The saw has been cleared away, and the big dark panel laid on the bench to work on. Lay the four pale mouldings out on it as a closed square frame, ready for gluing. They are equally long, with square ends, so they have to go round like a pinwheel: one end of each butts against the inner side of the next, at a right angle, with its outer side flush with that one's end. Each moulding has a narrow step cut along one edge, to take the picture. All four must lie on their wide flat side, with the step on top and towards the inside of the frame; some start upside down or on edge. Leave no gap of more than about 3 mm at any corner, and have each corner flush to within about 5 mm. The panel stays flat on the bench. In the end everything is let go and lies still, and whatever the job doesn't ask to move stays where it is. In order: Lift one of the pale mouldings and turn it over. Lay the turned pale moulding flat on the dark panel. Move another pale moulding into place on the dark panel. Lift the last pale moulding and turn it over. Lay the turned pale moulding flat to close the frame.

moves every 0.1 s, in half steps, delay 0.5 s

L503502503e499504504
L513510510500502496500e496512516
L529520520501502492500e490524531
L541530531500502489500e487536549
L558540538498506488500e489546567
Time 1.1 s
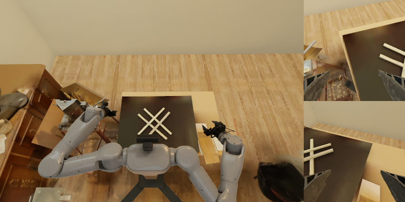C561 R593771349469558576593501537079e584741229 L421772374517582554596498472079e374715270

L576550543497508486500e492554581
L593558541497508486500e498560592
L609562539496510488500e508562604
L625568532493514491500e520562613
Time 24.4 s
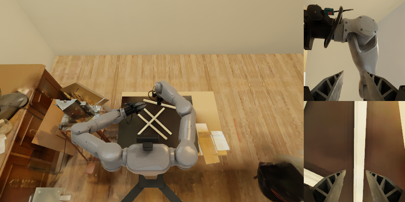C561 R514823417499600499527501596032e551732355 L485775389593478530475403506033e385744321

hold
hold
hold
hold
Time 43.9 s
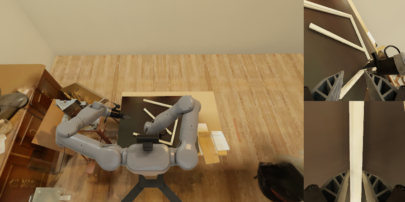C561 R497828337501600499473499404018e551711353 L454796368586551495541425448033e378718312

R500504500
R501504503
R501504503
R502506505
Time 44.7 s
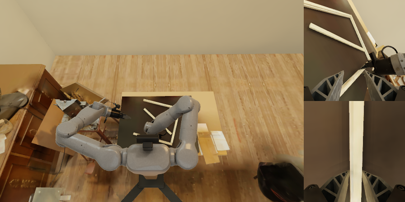C561 R497830338501600499473499404018e551713354 L454796368586551495541425448033e378718312

hold
R502500501500500500514
R502500501500500500511
R500500500500500500508
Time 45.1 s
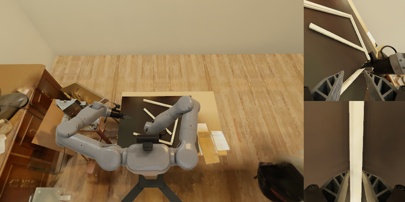C561 R497831338501600499473499404018e551713354 L454796368586551495541425448033e378718312

hold
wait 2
R500486500500500500505
R500472500500500500505
R499428504
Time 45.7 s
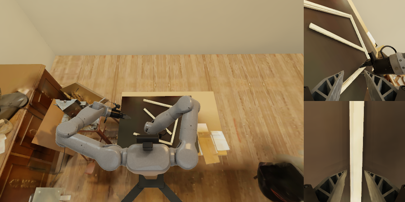C561 R497831338501600499473499404028e551713354 L454796368586551495541425448033e378718312

R499392504
R496422511
R496470511e505468487
R499496502e497488497
hold
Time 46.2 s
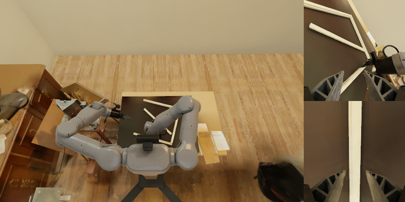C561 R498827337502600498472498404032e552710353 L454796368586551495541425448033e378718312

hold
hold
R501502520499508502500e511506500
R510514573501530503500e532524502
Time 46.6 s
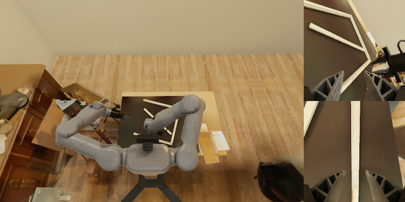C561 R497815338501600499472499404032e555701350 L454796368586551495541425448033e378718312

R534530632501556503500e556544500
R568546654500570500500e569556499
R592550637498566499500e567554494
R579538589499546497500e548540493
R541518538498522499500e523520496
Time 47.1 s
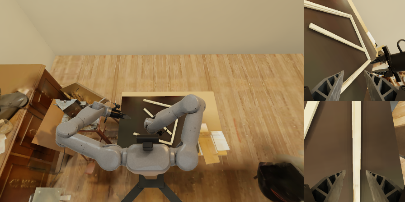C561 R497816341500600499468499405032e556701349 L454796368586551495541425448033e378718312

R510506506
hold
hold
hold
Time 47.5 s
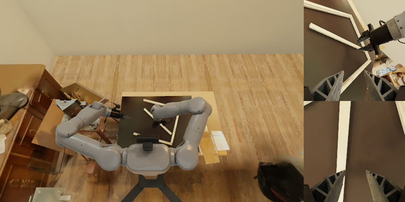C561 R510823368500600499433499426032e567710349 L454796368586551495541425448033e378718312

hold
R502514501
R501524503
R501522498
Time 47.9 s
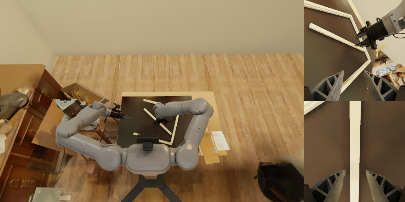C561 R513825371500600499429499430032e569712349 L454796368586551495541425448033e378718312

R499520497e482500508
R498522499e477500508
R501516503
R499510502
R498506499500498500468
R498504499500498500468
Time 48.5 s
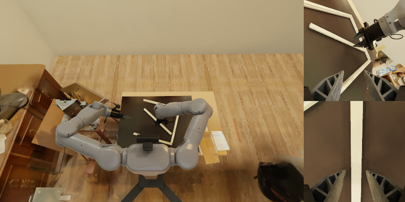C561 R513829371499600498428498430032e569714349 L454796368586551495541425448033e378718312

R498502499500500500481
R498502499501500498484
R498502499501500498484
R498502499500500500484
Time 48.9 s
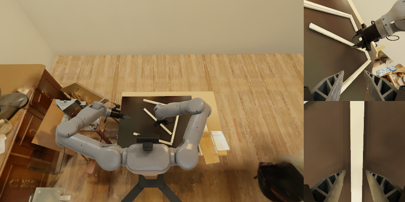C561 R514831371500600498428499430026e566714350 L454796368586551495541425448033e378718312

R498486499
R498470499
R484430507
R473398515e483422483
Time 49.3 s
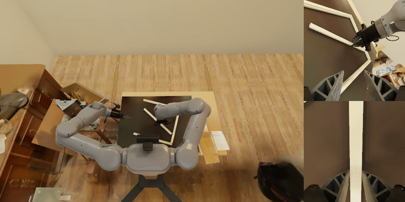C561 R514831371500600499429499430017e566714350 L454796368586551495541425448033e378718312

R476426518e482440486
R490470513
hold
hold
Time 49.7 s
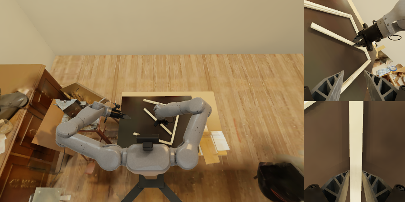C561 R513828370500600497428498430017e566711350 L454796368586551495541425448033e378718312

hold
R498502495499500502490e503502499
R488510480494506510490e512508498
R477516461485512522490e526516495
